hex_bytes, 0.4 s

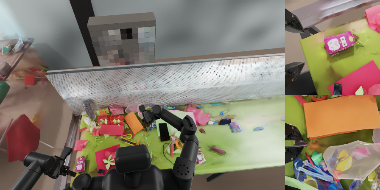R 5 1194 622, -8 98 18, 92 0 40, 13. L -524 1115 226, 1 100 3, 97 0 -24, 65. Camera 1264, -2 77 63, 100 3 0

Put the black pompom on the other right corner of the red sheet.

7957DD9378567565F3A8980080080080080080064A
